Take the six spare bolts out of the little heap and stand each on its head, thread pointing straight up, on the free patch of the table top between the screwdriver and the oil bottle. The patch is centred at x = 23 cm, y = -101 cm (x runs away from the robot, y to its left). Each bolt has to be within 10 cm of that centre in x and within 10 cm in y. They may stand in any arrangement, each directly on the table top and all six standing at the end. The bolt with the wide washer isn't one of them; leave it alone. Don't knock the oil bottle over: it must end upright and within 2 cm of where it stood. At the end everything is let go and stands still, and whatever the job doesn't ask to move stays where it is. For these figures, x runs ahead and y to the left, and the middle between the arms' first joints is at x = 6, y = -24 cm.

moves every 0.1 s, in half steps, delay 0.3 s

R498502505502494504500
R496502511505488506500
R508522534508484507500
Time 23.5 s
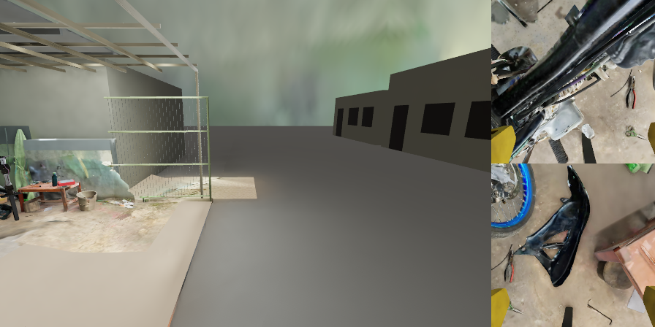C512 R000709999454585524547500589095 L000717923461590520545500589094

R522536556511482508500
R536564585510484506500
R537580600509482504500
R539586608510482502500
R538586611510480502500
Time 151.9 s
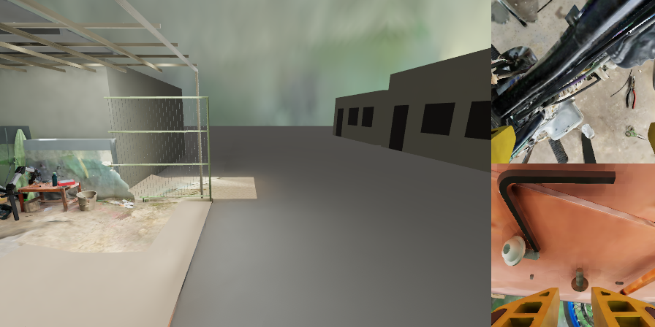C512 R000786999457589485535501406022 L000717923461590520545500589094

R498510492496500500500
R499500498500498500500
hold
hold
hold
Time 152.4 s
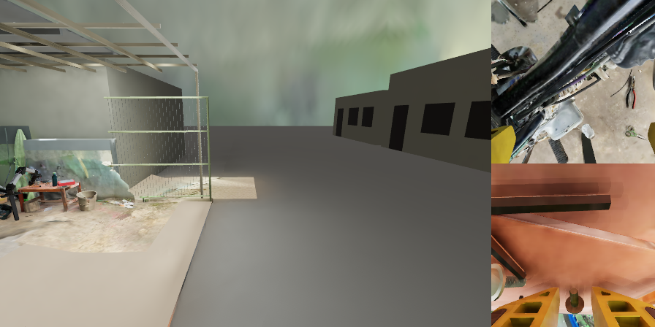C512 R000788999457588483535499406022 L000717923461590520545500589094

hold
R500506496497500499495
R501512493496500500495
R501510493496500500492
R501510493496500500492
R502506495497500499494
R502502495497500499495
R502502495497500499495
R502502495497500499495
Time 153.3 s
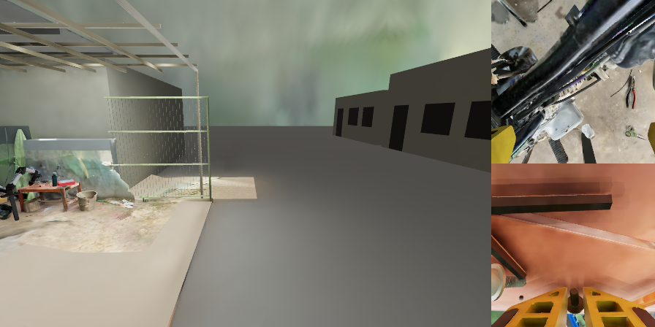C512 R000788999457588483535499406009 L000717923461590520545500589094

R502502495
R502502495
R502502495
R502502495497500499506
R502502495
R502502495
R501502497
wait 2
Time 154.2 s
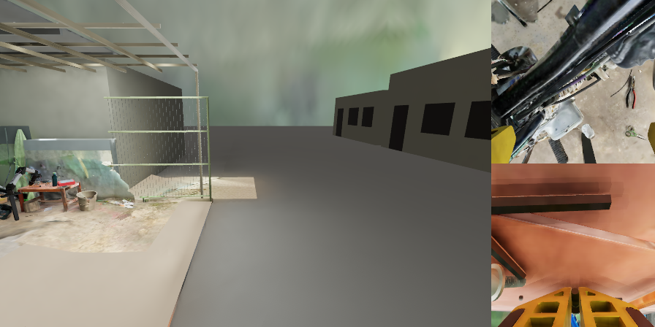C512 R000788999457588482535498406005 L000717923461590520545500589094

hold
hold
R503462505509502500500
R505424513518502500500
R516422519525502487500
R525422528530502476500
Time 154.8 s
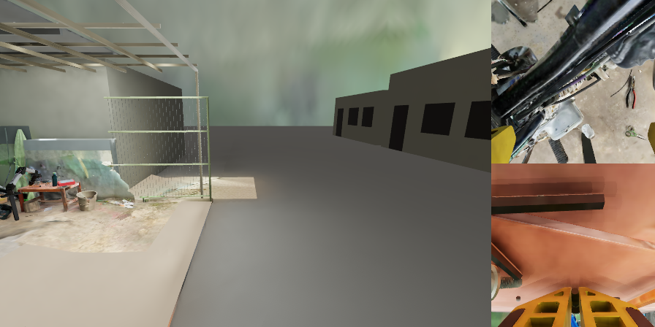C512 R000788999457588482535498406005 L000717923461590520545500589094

R560438543539506444500
R591458559545510417500
R614456574557514388500
R628442590568516369500
R632442592573516360500
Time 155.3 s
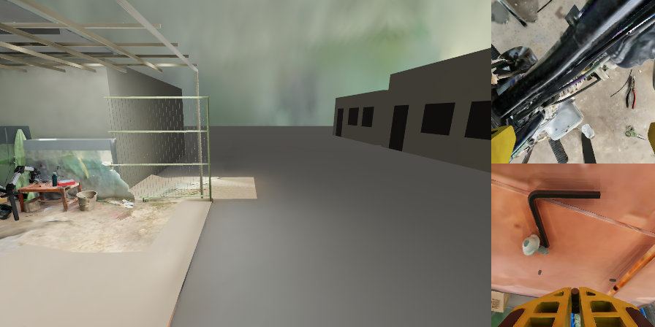C512 R000780999476597495535504406005 L000717923461590520545500589094

R632444597576516358500
R626440589574516359500
R618430586576516363500
R608454566564516378500
R598484542549518392500
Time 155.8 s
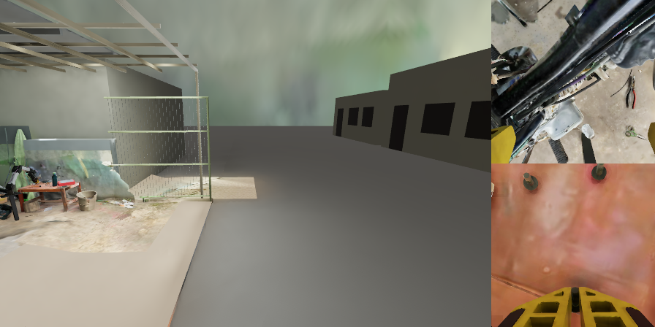C512 R000778999552582525539504408005 L000717923461590520545500589094

R570504518530514426500
R542512508518508455500
R526500503512506476500
R516498501509506487500
R513504498506506490500
